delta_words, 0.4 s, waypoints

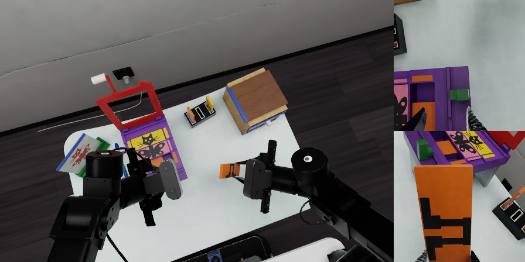R 115 642 49, -80 56 22, 12 -21 97, 33. L -78 621 28, 51 82 27, 28 14 -95, 36. Camera 807, 1 97 23, 100 -1 0

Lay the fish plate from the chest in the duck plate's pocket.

R left 57 up 19 near 92 tipnear 3 ccw 15 tipleft 29 close 11 L right 59 up 43 near 88 tipaway 6 cw 13 tipright 31 open 16
